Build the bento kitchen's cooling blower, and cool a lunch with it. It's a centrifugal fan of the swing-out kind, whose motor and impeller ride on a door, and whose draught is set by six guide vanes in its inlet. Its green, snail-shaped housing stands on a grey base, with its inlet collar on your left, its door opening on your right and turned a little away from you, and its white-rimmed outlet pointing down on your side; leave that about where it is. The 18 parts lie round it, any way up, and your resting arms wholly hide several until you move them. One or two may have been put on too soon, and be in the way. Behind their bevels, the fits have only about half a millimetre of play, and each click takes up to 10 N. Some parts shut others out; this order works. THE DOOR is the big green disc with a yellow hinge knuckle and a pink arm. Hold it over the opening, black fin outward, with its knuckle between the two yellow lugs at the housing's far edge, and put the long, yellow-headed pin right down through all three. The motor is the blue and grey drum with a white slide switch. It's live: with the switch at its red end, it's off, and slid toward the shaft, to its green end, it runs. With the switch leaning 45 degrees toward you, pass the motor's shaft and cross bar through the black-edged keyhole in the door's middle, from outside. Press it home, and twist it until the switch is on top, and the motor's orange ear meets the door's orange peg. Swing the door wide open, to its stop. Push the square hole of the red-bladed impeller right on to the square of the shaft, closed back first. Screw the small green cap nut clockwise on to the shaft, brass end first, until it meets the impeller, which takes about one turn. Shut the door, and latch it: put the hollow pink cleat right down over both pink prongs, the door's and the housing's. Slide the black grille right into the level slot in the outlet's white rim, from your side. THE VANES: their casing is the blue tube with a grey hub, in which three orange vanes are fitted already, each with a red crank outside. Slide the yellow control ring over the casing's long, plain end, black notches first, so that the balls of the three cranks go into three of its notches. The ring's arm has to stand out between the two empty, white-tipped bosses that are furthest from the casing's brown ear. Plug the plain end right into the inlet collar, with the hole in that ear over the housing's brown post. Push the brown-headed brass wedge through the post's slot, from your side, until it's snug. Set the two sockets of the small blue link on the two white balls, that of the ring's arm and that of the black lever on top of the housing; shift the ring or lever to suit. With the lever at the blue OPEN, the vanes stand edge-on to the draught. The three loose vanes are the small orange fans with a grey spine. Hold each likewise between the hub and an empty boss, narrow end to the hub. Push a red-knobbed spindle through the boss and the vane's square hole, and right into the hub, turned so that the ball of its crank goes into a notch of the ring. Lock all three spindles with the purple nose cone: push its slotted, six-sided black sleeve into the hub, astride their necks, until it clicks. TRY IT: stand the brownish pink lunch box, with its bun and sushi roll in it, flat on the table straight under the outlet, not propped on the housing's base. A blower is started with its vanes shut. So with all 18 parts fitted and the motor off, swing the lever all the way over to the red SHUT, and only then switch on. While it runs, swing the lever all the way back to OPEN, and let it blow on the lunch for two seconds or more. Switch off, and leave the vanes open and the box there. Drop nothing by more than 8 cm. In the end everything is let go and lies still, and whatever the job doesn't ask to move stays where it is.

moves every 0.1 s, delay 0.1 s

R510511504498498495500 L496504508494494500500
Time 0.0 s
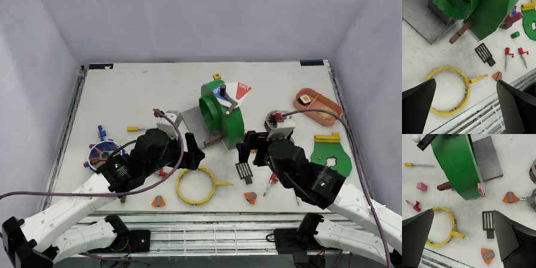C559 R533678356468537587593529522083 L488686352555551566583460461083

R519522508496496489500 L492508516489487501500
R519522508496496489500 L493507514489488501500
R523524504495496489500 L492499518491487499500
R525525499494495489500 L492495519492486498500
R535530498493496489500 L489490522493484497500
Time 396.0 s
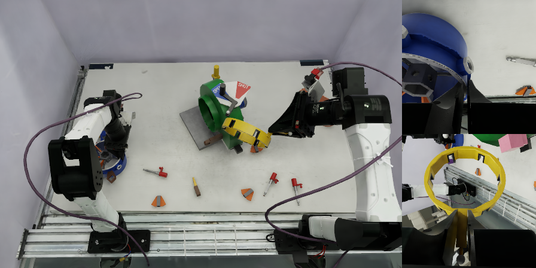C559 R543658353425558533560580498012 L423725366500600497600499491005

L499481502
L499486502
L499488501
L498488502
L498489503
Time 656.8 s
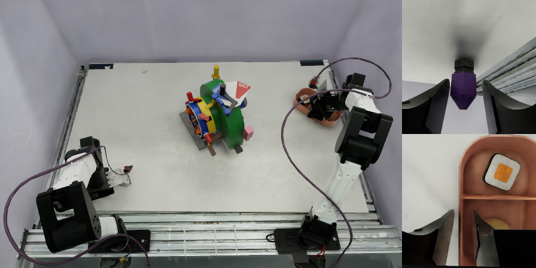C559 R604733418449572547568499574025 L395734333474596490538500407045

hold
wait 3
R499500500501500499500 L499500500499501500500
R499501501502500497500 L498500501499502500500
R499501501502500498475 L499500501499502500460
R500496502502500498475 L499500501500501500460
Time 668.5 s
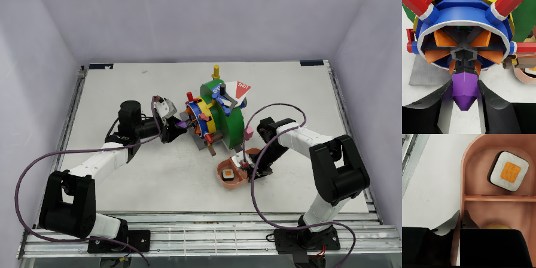C559 R535733345440571463456509589003 L482699383587527542544498410030

R498505507509499503498 L505498505
R499505506507500502498 L505498505
R498505505506499502498 L504498506
R499505504505500502498 L504498506
R500504504505500501498 L504498506
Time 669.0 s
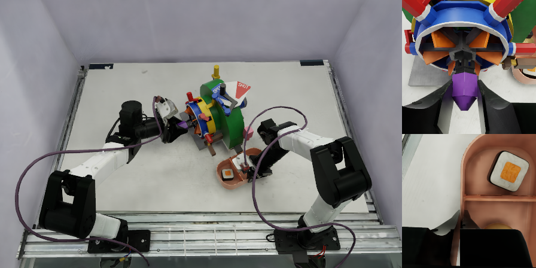C559 R535734345439572466456505590003 L483699383586527542544498410030

R500503503504500501498 L504497505
R500503502504499501498 L504497505
R500503502504499501498 L503495505
R500503502503499501498 L501494505
R500502502 L500495503
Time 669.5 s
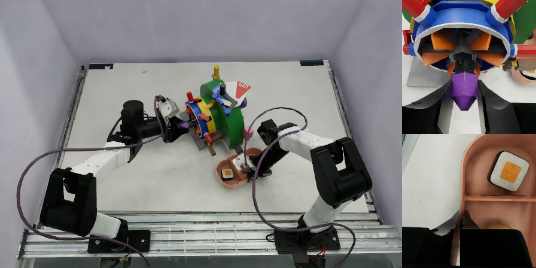C559 R535735346439572468456503590003 L484699384586528542545497411030

R500501502 L500497501
hold
hold
hold
hold
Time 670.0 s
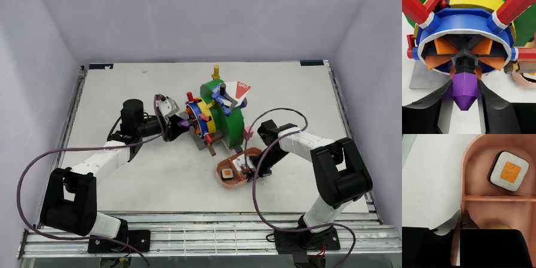C559 R535735346438572468455501589003 L484698384586527543545498411030

R500500500501500500514 L500500500
R500500500501500500514 L501500501501500501490
R501500499500500499512 L502500501
R502499498499500499500 L503500502
R502490496498500499500 L503501502
R503483495497501498500 L503501502
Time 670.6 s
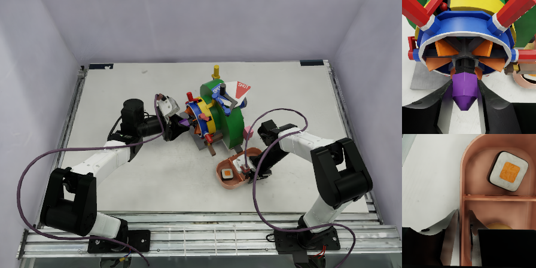C559 R535735346438572469455500589015 L484698384586527543545499411030

R503479494497501498500 L503502501
R501477498 L503501501
R500479501499501499500 L503501501
R500482502 L502500502
R500484502 L502500502
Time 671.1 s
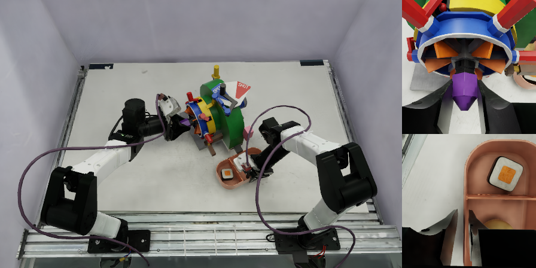C559 R535730345438572469455500589015 L485698385586527543545499411030

R500484502499501499500 L502500501
R500484502 L502500501
R500486502 L502500501
R500489501 L503500501
R500492501 L504500502
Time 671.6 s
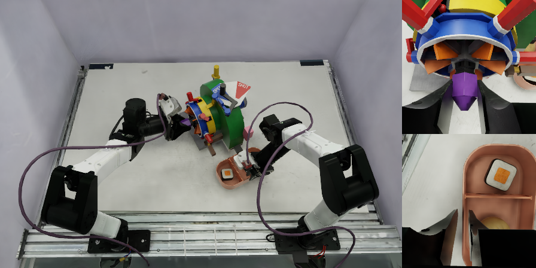C559 R535727346438572469455500589015 L485698385586527543545499411030

R500493500 L503500501
R500493501
R500493501
R500494502
R501497500
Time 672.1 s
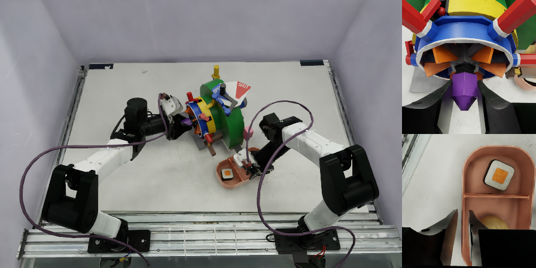C559 R535725346438572469455500589015 L486698385586527543545499411030

R501499499
hold
hold
hold
hold
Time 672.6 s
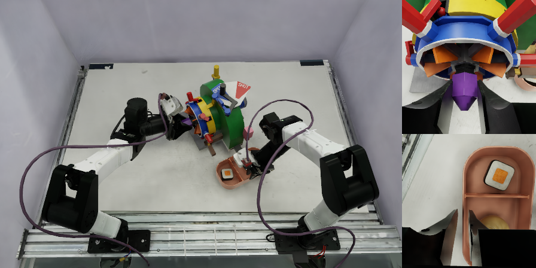C559 R535725346438572468456501590015 L486698385586527543545499411030

R506498503503507495500
R512495505504513490500
R518485509507520490500
R521480512508524490500
R524477513507527493505
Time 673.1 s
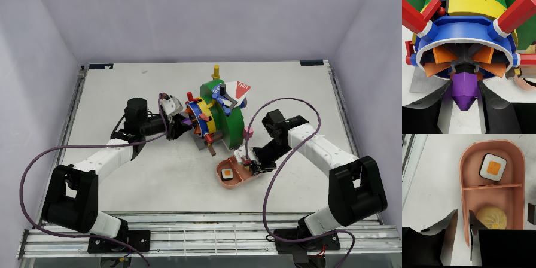C559 R537719347439576479466498594015 L486698385586527543545499411030

R525475516507529496505
R520486514504523497500
R518484515505522499505
R518480516505523501505
R520473518507527502510
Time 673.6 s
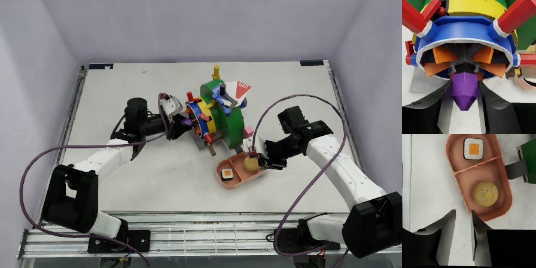C559 R543708350438578502493491599022 L486698385586527543545499411030

R519466520510528504507
R514468521510529505513
R511471523509530505509
R505483523507531505515
R501492522505532506510
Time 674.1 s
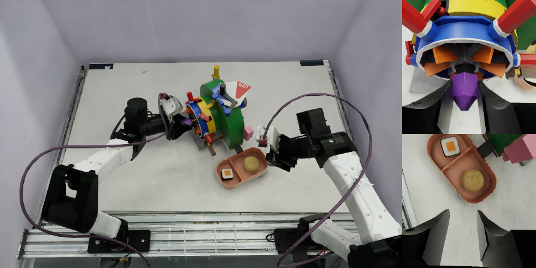C559 R548696351438573528525484595039 L486698385586527543545499411030

R499500521504528505507
R498506518503525504500
R493517516502527504508
R487528513502529505508
R484536507503531507513
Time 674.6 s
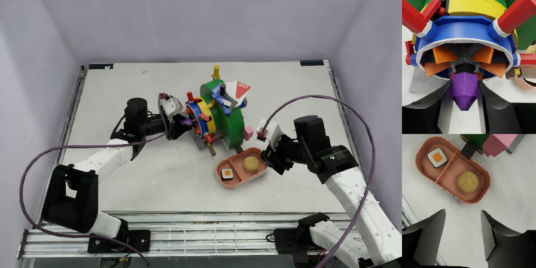C559 R546696351444570545551486585051 L486698385586527543545499411030

R486537508505534509508
R491525514507530509506
R492523515510531511500
R492523514512532514500
R494519513511526512500
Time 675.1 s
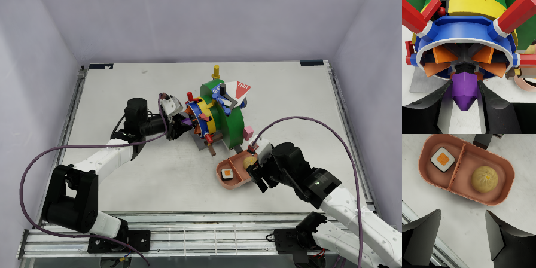C559 R541711345453568556571492570062 L486698385586527543545499411030

R494518512511525515500 L501500501
R494513516514527518500 L502500502
R494520514513523517500 L503500502
R495520512511519514500 L503500502
R497511517511517513500 L502500502
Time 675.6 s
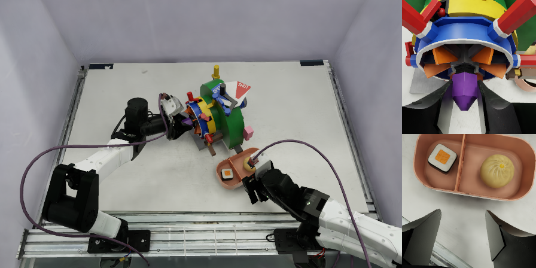C559 R538724341458561567583498555062 L487698386586527543545500410030

R497504518511514511500 L502500502
R496504515509509508500 L502500502
R498505514507506504500 L503500502
R499505512506504502500 L503500502
R500503511505504502500 L502500502
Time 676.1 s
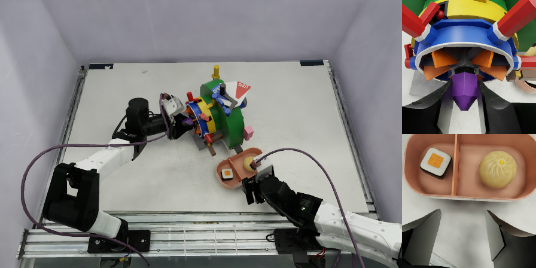C559 R537729343459556572588502548062 L487698386586526543545500410030

R501504510505504501500 L502500502
R502505510505504501500 L503500502
R503509509504504500500 L503500502
R505509509504504499500 L503500502
R504505509504504500500 L503500502
